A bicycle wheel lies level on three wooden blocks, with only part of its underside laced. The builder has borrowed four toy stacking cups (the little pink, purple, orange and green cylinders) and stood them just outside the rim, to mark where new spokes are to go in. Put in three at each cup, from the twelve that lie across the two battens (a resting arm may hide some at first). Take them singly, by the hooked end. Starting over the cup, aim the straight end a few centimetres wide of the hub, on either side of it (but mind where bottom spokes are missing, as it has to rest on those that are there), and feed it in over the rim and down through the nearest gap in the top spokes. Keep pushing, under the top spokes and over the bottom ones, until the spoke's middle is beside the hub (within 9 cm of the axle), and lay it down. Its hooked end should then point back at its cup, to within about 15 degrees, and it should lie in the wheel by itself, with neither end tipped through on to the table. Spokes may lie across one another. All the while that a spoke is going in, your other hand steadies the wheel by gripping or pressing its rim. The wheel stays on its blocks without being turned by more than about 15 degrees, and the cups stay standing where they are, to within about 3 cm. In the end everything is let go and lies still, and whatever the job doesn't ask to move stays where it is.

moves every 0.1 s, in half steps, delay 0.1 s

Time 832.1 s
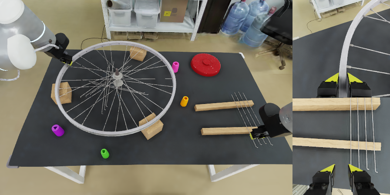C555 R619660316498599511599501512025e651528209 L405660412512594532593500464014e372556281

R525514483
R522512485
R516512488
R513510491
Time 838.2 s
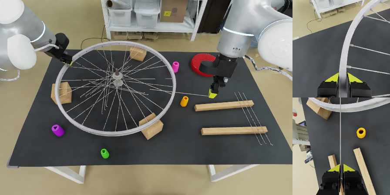C555 R573643354492593464518537591004e660590285 L405660412512594532593500464014e372556281

R478510515
R483510511
R487510509
R488510508498498501497
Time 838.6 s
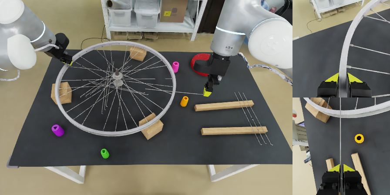C555 R570645357492593464517537591004e657591289 L405660412512594532593500464014e372556281

R487508506
R489508505
R490508507
R492508506
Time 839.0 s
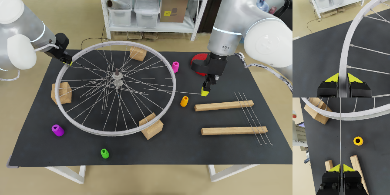C555 R568646358492593464516537591004e655592290 L405660412512594532593500464014e372556281

R495506503
R496504500
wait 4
R490510503503500496497
R479518504505498491497
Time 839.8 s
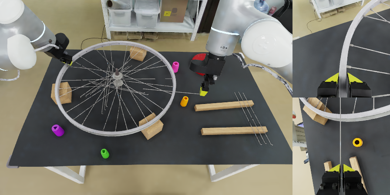C555 R567647359493593464517536592004e654593292 L405660412512594532593500464014e372556281

R472524498505496493497
R467524496505496497497
R457518499510498497497
R443512502514498497497
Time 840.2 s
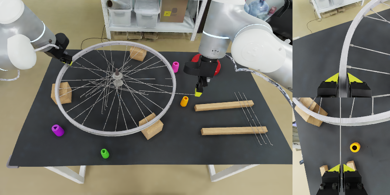C555 R561651361496595470518530594004e652593294 L405660412512594532593500464014e372556281

R433506500515494499497
R430506499515494499497
R428508500517496498497
R424510500518496500497
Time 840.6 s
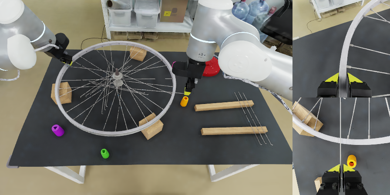C555 R548651363497598482517518597004e648594297 L405660412512594532593500464014e372556281

R446508495511494499497
R449508496510494497497
R437504504517498498497
R449504496511496499497
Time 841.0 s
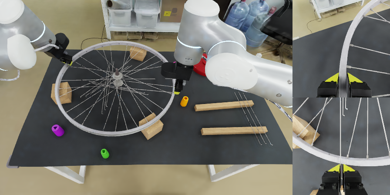C555 R537652365498600493516507598004e644595300 L405660412512594532593500464014e372556281

R452514493509494500497
R447518506513498505497
R435524499510498506497
R436526496503498505497
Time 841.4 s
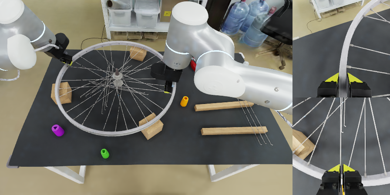C555 R526654366495600501515499599004e639597302 L405660412512594532593500464014e372556281

R437524500500498504497
R445518502
R459514503499498503497
R470518502499500507497
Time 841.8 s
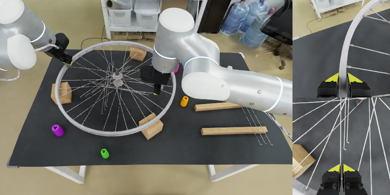C555 R516658366492600502514500599004e634600305 L405660412512594532593500464014e372556281

R481522503499500507497
R491526500500500504497
R493524499500500504497
R494520496
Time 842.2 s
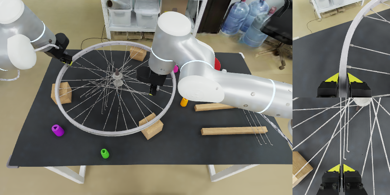C555 R512661367487599503514499599004e633603306 L405660412512594532593500464014e372556281

R495518498499500503497
R495512498
R496510497
R493508499
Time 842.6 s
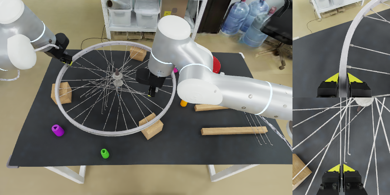C555 R511663367486599502514500599004e633605306 L405660412512594532593500464014e372556281

R491506500
R494504501
hold
hold
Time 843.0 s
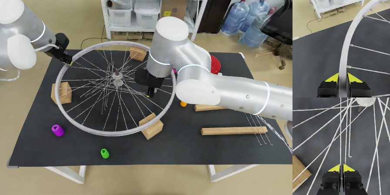C555 R510664367486599502514500599004e632605307 L405660412512594532593500464014e372556281

hold
R500500500500500500514
R500500500500500500508
hold
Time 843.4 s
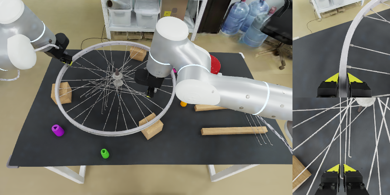C555 R510664367486599502514500599013e632605307 L405660412512594532593500464014e372556281

hold
hold
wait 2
R500486500
R502472499
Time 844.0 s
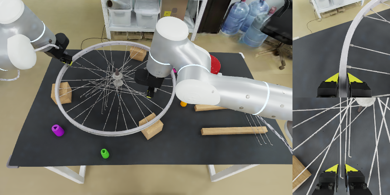C555 R510663367486599502514500599012e632604307 L405660412512594532593500464014e372556281

R509446500
R516426501
R543412492503502501500
R568406480503504501500
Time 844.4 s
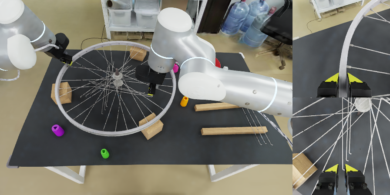C555 R513653365487599501514501599012e635599305 L405660412512594532593500464014e372556281

R589408472503512501500
R597414470503518501500
R602420467503524501500
R603424465502530499500
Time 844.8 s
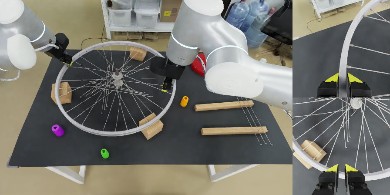C555 R529637358486599502526501597012e647592296 L405660412512594532593500464014e372556281

R594456469502528499500
R581488473504524498500
R577516471501524497500
R574522470499524498500
